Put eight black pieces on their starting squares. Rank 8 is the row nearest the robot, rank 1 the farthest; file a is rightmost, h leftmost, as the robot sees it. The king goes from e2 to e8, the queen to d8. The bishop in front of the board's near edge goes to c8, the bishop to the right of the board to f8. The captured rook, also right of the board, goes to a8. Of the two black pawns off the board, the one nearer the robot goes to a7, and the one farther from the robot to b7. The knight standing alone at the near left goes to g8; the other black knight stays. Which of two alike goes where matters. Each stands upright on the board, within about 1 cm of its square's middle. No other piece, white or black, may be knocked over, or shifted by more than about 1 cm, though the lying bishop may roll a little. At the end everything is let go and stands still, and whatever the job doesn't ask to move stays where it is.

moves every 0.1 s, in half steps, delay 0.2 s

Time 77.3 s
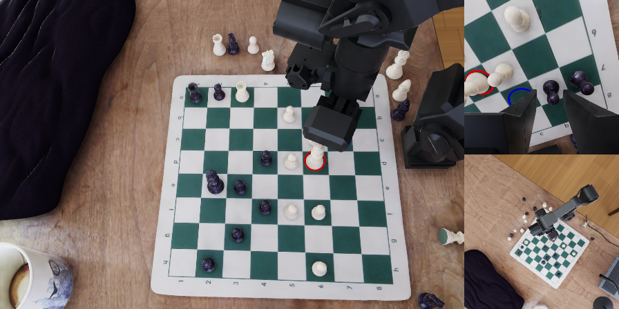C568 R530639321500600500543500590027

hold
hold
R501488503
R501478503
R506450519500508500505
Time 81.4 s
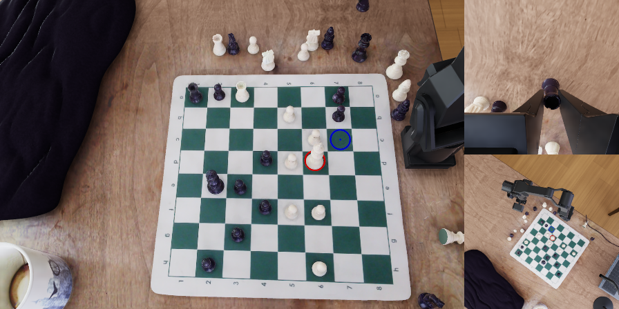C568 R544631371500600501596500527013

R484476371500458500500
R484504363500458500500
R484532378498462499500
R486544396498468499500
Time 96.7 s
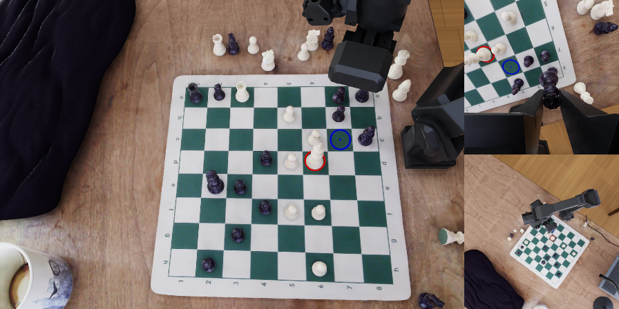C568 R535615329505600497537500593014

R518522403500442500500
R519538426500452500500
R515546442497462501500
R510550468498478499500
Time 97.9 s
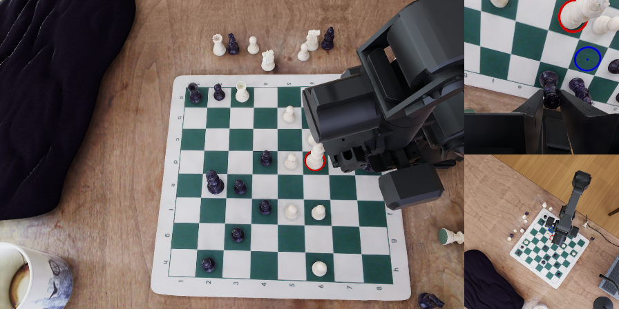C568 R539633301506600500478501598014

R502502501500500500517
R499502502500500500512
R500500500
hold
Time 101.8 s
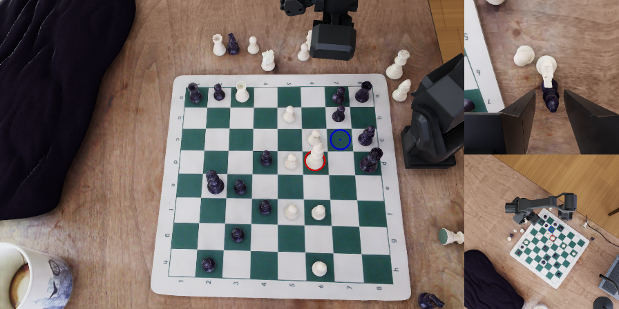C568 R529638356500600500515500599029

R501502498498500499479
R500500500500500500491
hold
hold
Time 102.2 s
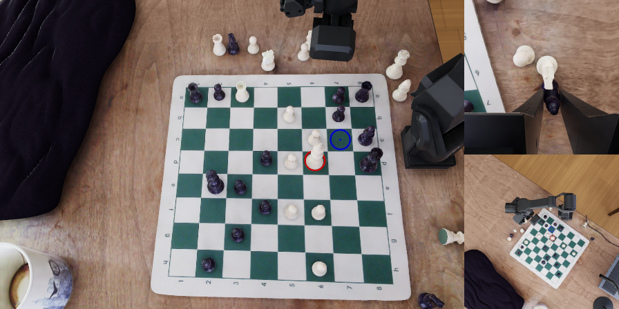C568 R529639356500600500515500599014

R501500498500500500495
R501490498500500500504
R501480498
R497446493
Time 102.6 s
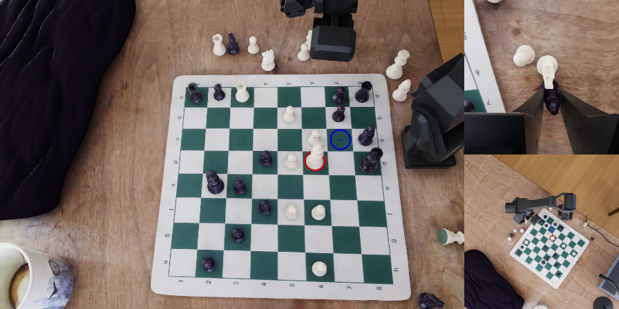C568 R529639356500600500515500599014

R495418489500496500500
R487422459499486502500
R477440434499478502500
R473472402500468500500
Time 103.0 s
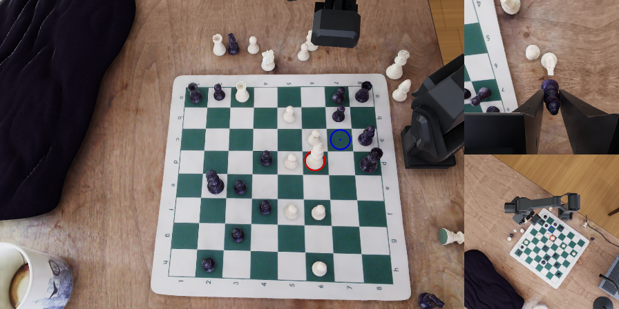C568 R528628354500600500513500599014

R475490381500462500500
R488504366498456499500
R496500364499456502500
R509502366499456502500
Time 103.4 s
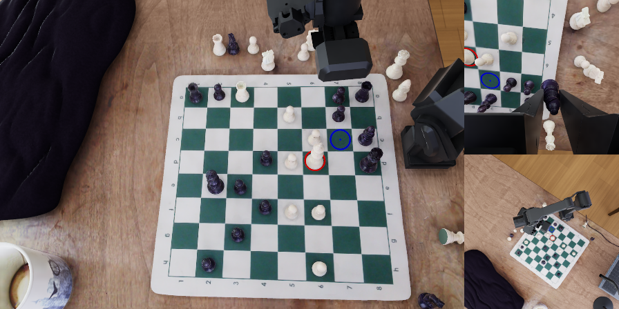C568 R523622334500600499489501599014

R517502369498456499500
R530506375498458499500
R538510381498458499500
R546526391497458501500
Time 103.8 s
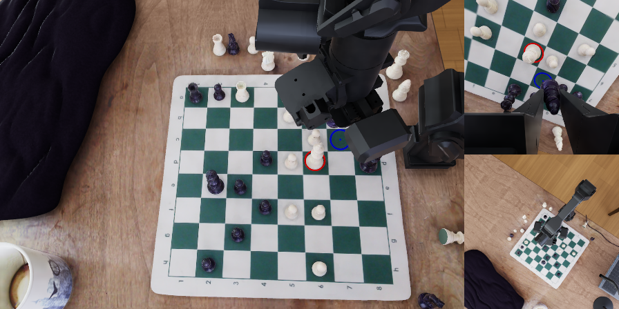C568 R526622308500600499459501591014

R550538398497458501500
R544546421498464499500
R536546440498472499500
R521544466500484500500
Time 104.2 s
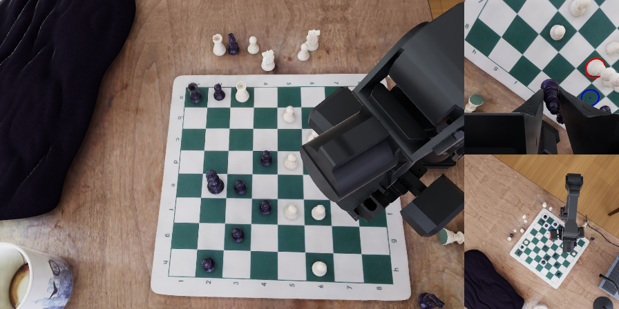C568 R535628288500600500435500576014

R510540482500490500500
R502530494
R501522498
R500510500
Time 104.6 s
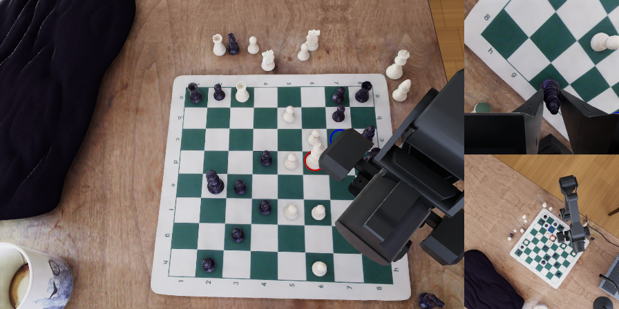C568 R539636282500600499427501568014

R500504500
R498502499500500500517
R500502500500502500517
R500502500500502500512
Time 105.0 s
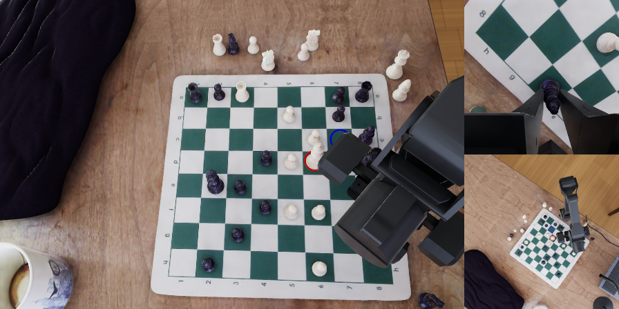C568 R539638282500600500426501568016

hold
hold
hold
hold
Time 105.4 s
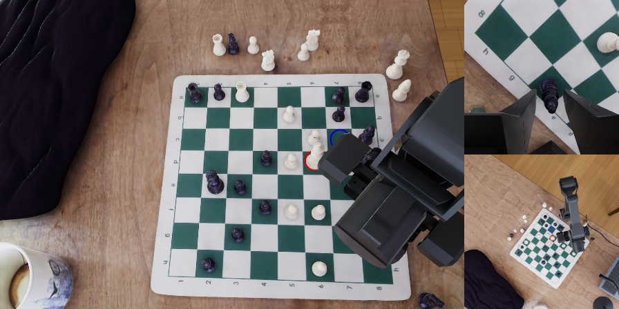C568 R539639282500600500427501568029

R500490500
R500480500500498500500
R505450493500488500500
R508426488500478500500
R514434473499456502496
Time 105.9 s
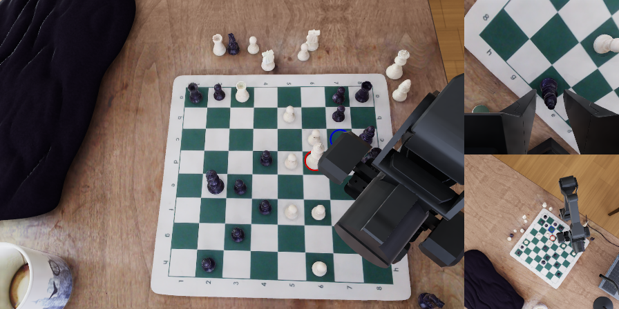C568 R539637281500600499427501568029

R519456465501440503500
R523480453501424503500
R524492451501420503500
R526498448501416503500
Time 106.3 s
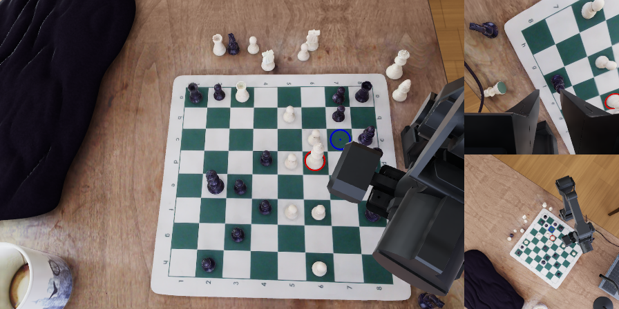C568 R542625276501600500408501539022

R523498448501418503500
R525498449501416503500
R524498451501416503500
R525500449499418502500
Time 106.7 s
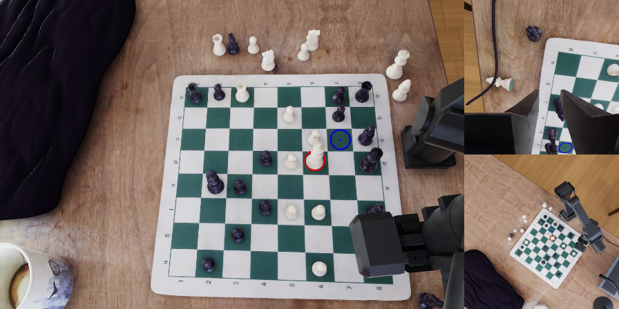C568 R547624267500600500401500490022

R522502450499420502500
R519518457501434503500
R516532465501446503500
R509530480500470500500
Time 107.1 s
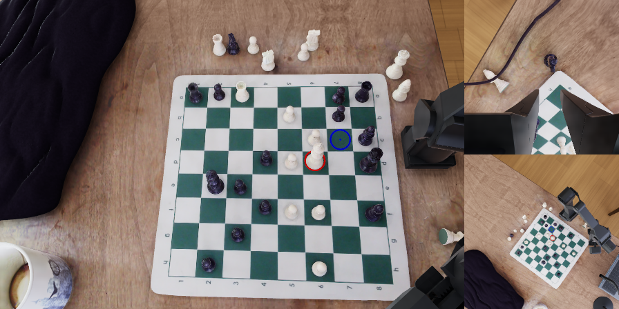C568 R552625257500600500426500433022

R504522491500484500500
R501510496
hold
hold
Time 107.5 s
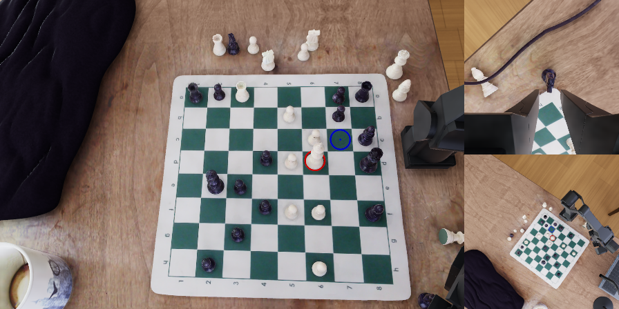C568 R553630253500600500441500419022

hold
R499508502
R502516501
R502528501
R501534498
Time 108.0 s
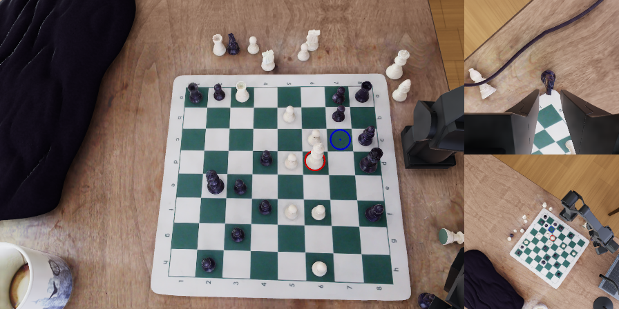C568 R554631253500600500442500419022

R501530498
R500524500
R498514499
R500510500
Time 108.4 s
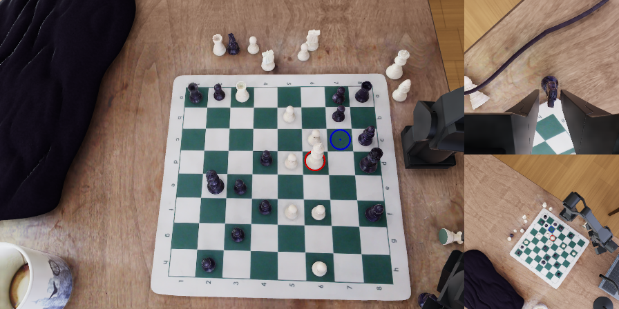C568 R554637253500600500442500419022

R500504500501502498478
R500502500501502498478
R500500500500500500490
R502500501502500501493
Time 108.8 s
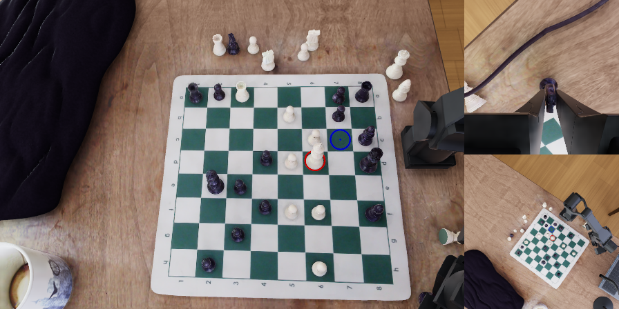C568 R554639253501600500442500419010

R500500500500500500493
R500500500500500500493
hold
hold
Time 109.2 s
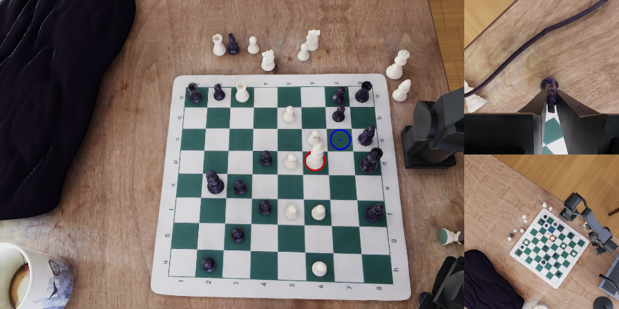C568 R554639253501600501441501419008

hold
hold
R499490502
R498478503
R484456523500514500493
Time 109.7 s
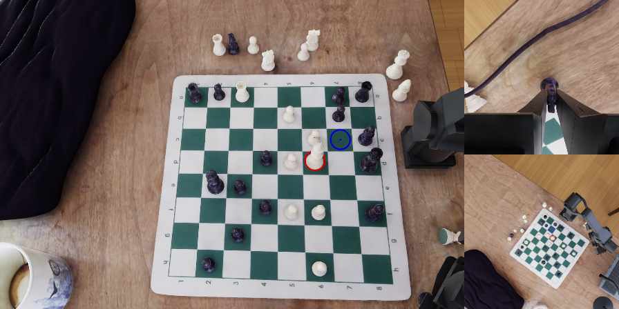C568 R554638253501600500441501419008

R472442541500526500493
R454460563500540500493
R441486579500550500493
R444512575500548500493
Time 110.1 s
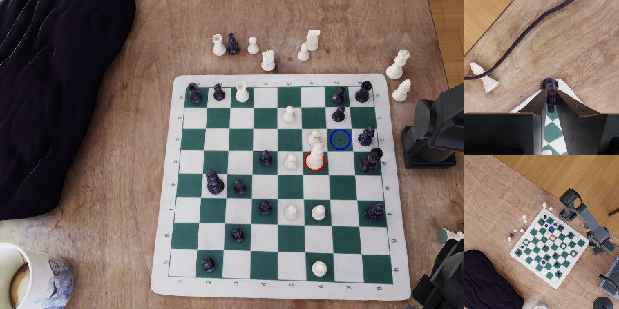C568 R550630259501600500432501427008

R453526562500540500493
R474532535500524500493
R487534515500510500493
R498528503
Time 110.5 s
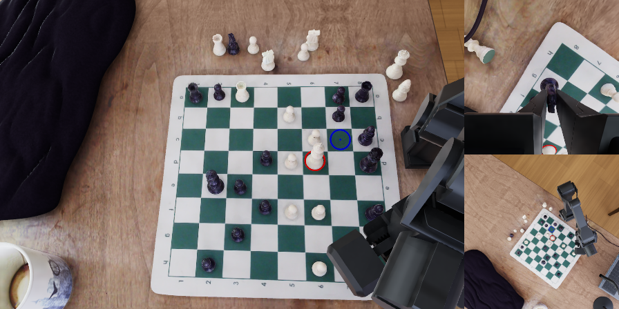C568 R541631271501600500414501449008

R499522502
R499512497
R501506498
R500502500500500500516
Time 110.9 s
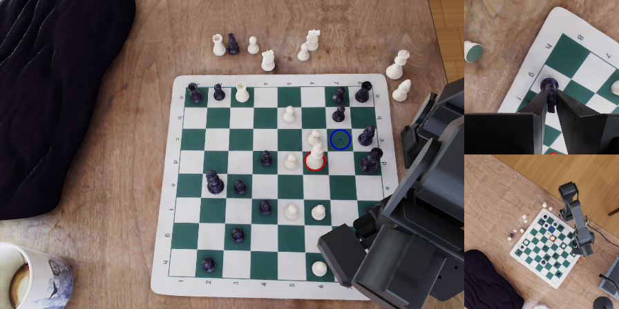C568 R539637273501600500412501453008

R500502500500500500516
R500500500500500500515
hold
hold
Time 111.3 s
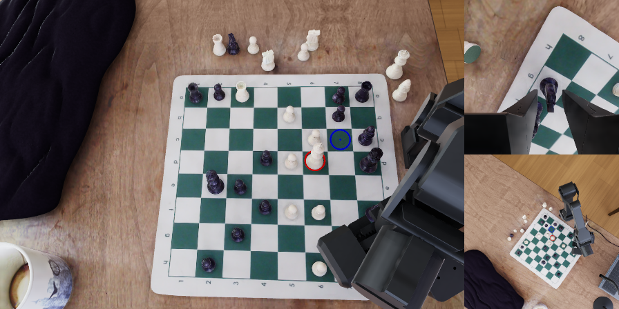C568 R539638273501600500412501453025

hold
hold
R498488499
R497474501
R477442513500516500508
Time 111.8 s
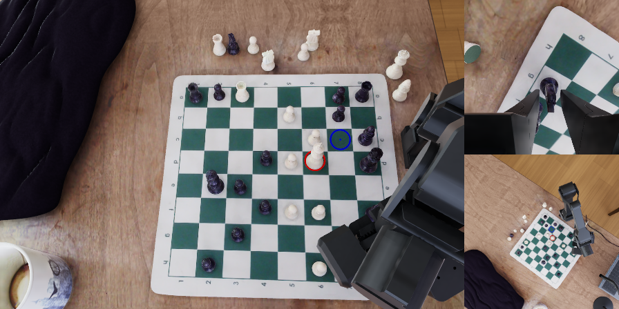C568 R539637273501600500412501453022

R458418522500530500508
R419432537499556502505
R394460549500572500500
R371482555500586500500
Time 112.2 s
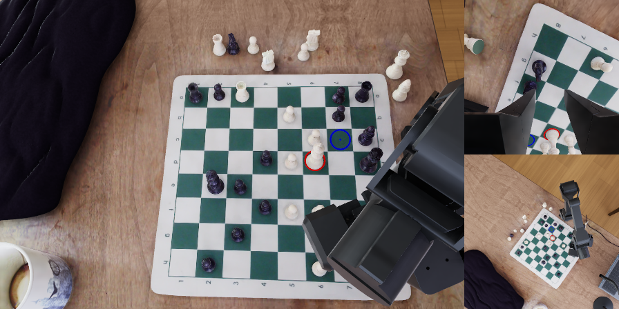C568 R533626275501600500406501467030

R367490557499588502500
R366496558497590501500
R367496557497590501500
R386498550498578499500
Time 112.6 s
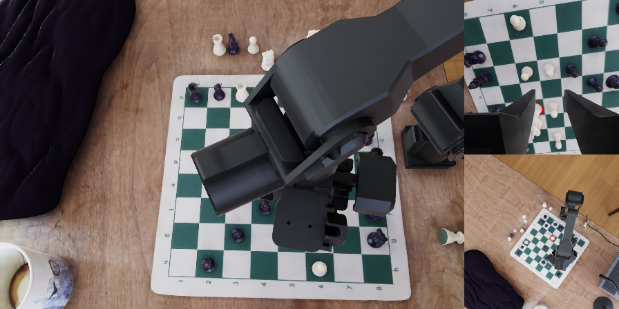C568 R511622284500600500401501517030

R406498542498564499500
R441498525500538500500
R472500512500520500500
R491500503500508500500
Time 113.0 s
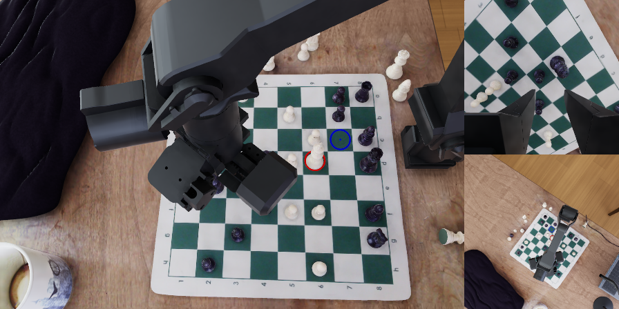C568 R486622294500600499427500568030

hold
hold
hold
hold
